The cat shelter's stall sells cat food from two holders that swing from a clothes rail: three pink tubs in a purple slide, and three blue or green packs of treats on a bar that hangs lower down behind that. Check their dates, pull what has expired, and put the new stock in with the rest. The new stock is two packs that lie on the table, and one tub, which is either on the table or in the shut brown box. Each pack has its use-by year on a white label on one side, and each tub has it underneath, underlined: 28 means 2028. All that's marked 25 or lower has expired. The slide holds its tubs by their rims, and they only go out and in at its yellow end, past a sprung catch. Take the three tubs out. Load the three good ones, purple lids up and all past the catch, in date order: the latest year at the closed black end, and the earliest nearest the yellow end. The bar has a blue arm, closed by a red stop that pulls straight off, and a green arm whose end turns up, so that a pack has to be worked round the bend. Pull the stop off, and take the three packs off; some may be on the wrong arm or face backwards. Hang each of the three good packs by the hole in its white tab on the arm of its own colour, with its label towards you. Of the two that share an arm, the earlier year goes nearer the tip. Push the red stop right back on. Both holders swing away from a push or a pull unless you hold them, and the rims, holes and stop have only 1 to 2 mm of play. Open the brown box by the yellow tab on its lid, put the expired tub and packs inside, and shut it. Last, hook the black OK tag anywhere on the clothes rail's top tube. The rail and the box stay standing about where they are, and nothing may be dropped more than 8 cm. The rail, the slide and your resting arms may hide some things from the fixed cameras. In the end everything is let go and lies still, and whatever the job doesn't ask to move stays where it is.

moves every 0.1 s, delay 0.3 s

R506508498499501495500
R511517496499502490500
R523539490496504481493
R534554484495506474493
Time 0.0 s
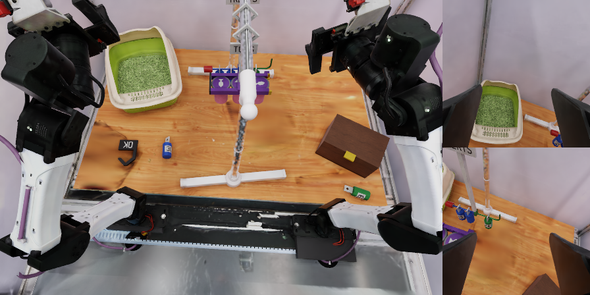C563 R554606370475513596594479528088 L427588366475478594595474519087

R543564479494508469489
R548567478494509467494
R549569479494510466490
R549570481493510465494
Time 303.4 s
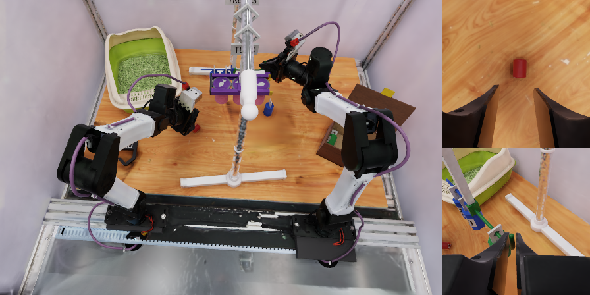C563 R530673416423505563563504577005 L469717381548570553575498434043

hold
hold
L502499501
L502499501
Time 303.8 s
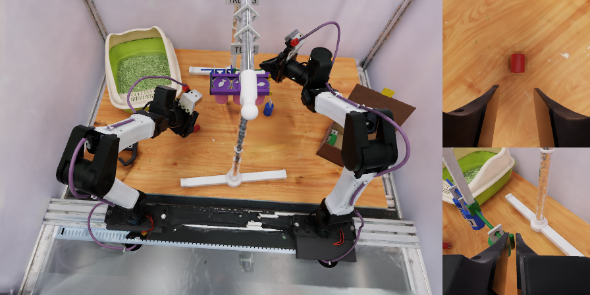C563 R530673416423505563563504577005 L469718380548571552574499433043

L502499501
L502499501
L502499501
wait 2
L504501507502499499500
L506504513504498498500
L510514519504498498500
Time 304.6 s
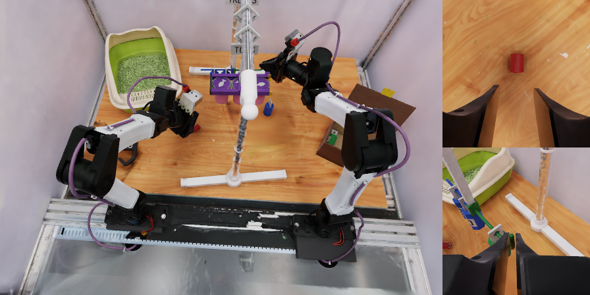C563 R530673416423505563563504577005 L469718380549571552574498433043

L512526521503497499500
L511531518500497500500
L509529515500497500500
L504521513500496501500
L502515511501496501500
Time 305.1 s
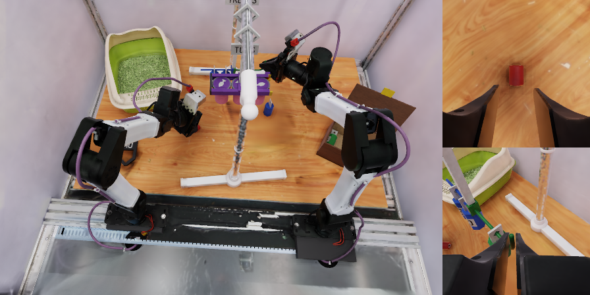C563 R530673416423505563563504577005 L473724383550570551573498431043

L500508509501496501500
L499504509501496501500
L498501508501496501500
L497501507501496501500
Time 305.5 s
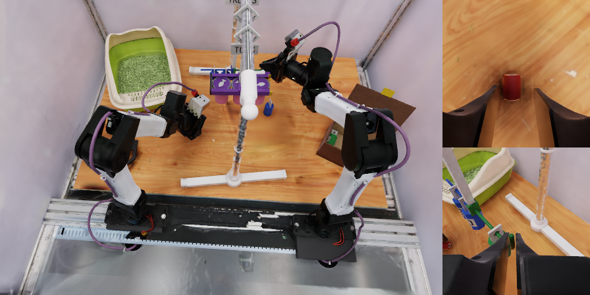C563 R530673416423505563563504577005 L475730384550571550572497431043

L498501508501496501500
L498501507501496501500
L498501507501497500500
L499499506
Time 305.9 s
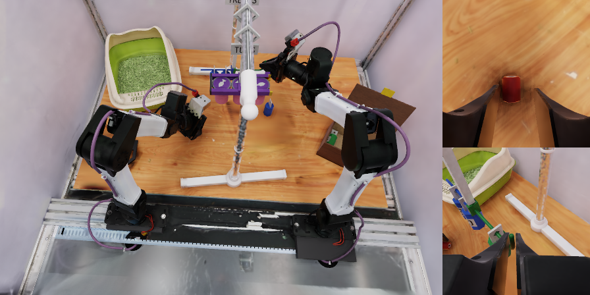C563 R530673416423505563563504577005 L475731384550571550573497431043

L500497506
L500497504
L499498503
hold
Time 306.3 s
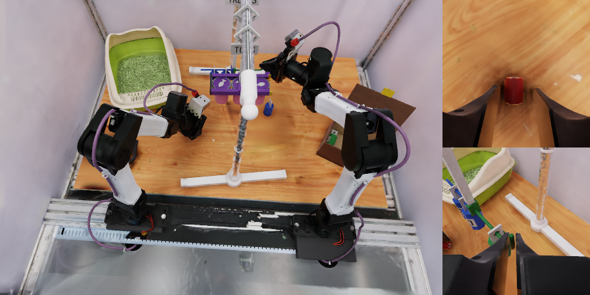C563 R530673416423505563563504577005 L475731385548571552574498433043

hold
hold
L500501499500500500465
L500501499500500500465
L500501499500500500475
